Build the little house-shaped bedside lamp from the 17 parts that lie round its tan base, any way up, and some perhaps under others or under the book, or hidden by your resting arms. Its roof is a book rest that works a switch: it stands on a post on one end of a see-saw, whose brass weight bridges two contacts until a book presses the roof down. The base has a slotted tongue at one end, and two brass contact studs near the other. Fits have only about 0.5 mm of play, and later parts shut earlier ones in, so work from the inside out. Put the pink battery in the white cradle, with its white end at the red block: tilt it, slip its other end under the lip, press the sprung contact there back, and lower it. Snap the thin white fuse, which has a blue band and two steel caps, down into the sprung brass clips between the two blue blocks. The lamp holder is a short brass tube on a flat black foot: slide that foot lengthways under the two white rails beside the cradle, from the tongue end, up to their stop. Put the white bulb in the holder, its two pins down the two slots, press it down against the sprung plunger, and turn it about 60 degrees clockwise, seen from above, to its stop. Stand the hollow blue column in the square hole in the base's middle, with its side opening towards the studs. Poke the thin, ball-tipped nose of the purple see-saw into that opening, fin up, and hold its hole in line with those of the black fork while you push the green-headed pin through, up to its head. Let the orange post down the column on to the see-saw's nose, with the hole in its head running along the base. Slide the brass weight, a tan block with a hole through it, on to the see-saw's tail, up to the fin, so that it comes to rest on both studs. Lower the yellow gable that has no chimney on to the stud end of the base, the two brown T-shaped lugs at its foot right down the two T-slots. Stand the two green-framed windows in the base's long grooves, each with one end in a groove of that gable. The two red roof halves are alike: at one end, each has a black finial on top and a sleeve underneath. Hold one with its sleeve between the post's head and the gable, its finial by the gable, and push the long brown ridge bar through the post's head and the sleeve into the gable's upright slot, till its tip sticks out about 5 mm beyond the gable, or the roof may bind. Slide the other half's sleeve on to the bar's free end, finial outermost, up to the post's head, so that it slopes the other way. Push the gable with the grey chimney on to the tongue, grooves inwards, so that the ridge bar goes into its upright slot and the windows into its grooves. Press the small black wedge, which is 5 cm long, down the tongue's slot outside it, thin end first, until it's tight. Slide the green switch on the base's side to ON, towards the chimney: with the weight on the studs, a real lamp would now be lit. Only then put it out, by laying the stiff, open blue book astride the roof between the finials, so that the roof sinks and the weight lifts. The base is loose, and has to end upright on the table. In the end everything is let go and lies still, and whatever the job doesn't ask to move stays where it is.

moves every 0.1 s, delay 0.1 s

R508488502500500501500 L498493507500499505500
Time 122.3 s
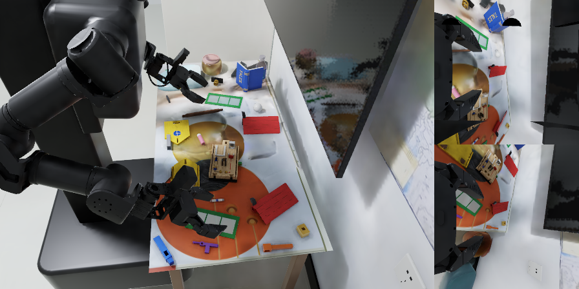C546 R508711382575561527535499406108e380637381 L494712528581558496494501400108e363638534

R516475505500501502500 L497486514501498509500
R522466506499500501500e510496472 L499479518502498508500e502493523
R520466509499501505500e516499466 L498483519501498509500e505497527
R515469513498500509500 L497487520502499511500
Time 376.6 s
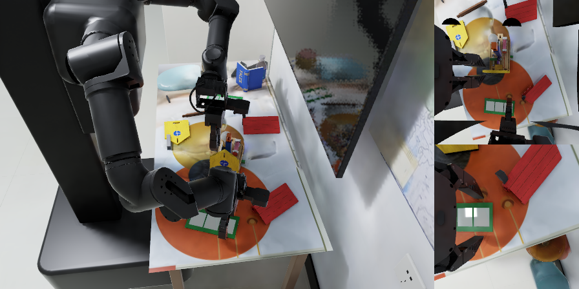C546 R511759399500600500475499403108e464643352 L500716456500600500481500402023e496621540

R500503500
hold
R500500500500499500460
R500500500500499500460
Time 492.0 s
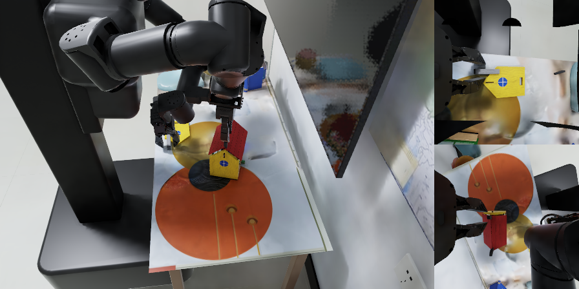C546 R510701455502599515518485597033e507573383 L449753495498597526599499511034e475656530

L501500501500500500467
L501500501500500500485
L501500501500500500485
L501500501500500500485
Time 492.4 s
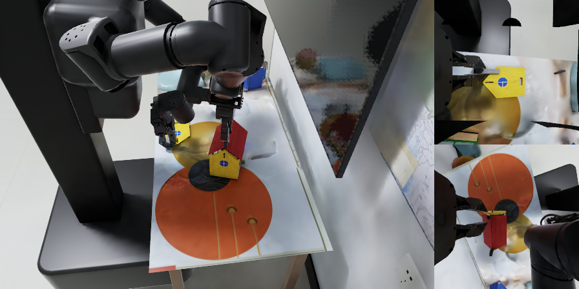C546 R510701455502599515518485597033e507573383 L449753496498597526599499511016e475656530

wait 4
R510502502500508500500 L500496500
R520505503500515500500 L500492500
R524512503501518500500 L502486500
R523517503501518501500 L502481500
R522521503500518501500 L502478500
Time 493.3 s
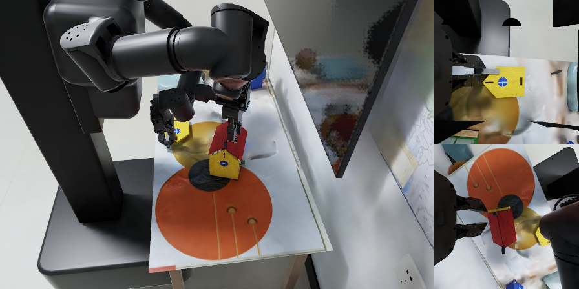C546 R518703456506599515538484591033e508577383 L449749496497597526599500511016e476654532

R523522504500519501500 L502477500
R518522504500516501500 L511478509496501500490
R516520503499514501500 L519479518491501500490
R513517503499512501500e503524504 L521481519491501500490
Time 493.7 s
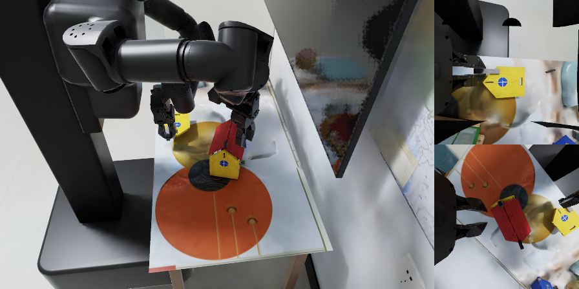C546 R529712457509599513562484577033e511587386 L452739500497598520599501510016e478648541

R516519504500513501500e503527504 L523480512487502500490e502473545
R518524503501516501500 L527479509483502500490e496467553
R512517502500511501500 L521483507489502499490
R511519503500511501500 L519484505489502500490
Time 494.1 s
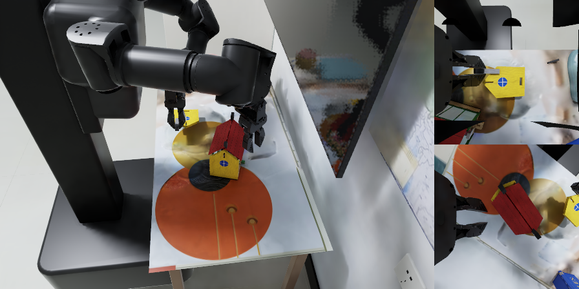C546 R536718458511599511574484565033e512596388 L460733504497600504600503508016e477639559

R518524504500515501500 L523484505484503501490
R511519502499510501500 L520485505489501500490e494462534
R509521503500509501500 L517484502488502500490e494457531
R513527503500512501500 L522486506487503500490
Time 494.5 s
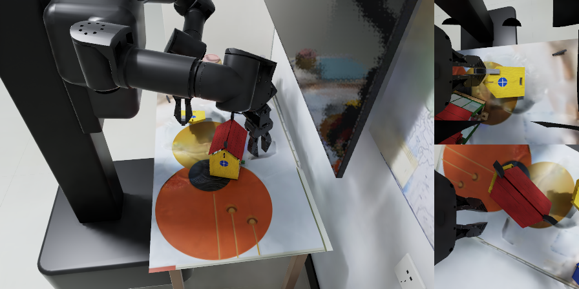C546 R543726459513599510584484551033e512604393 L468727505496599484600505504016e470626575

R510526501499511501500 L515488508490502500490
R503514502500505501500e497517504 L517488507488502501490
R498505501e498509498 L522486506484502501490
R498502499 L526485510483502501490
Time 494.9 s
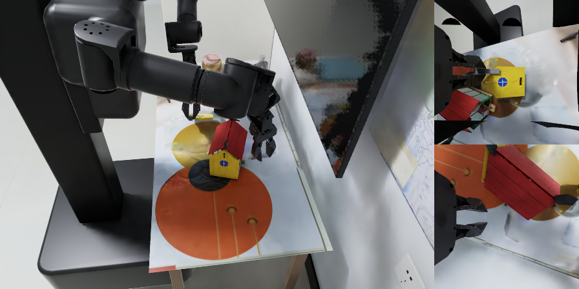C546 R546732460513599508589485543033e511610396 L475723507494594467600506499016e461614586

R498502499 L526486509483502501490
R498502500 L529488510483501500490
R497502500 L529489509483501501490
R498501500 L529490509483502501490
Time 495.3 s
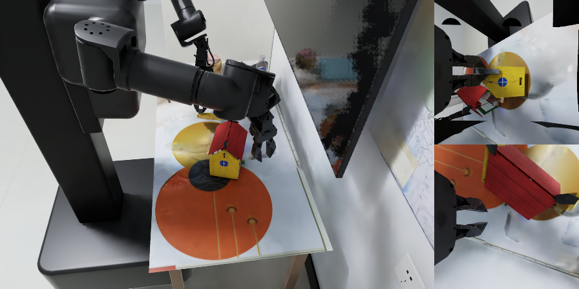C546 R546732460513599508589485543033e511611395 L485716509490582444599507493016e446609593

R498501500 L530490508483502500490
R498501500 L528492509483502501490
R497501500 L527493508483502501490
R497501500 L528495508483502500490
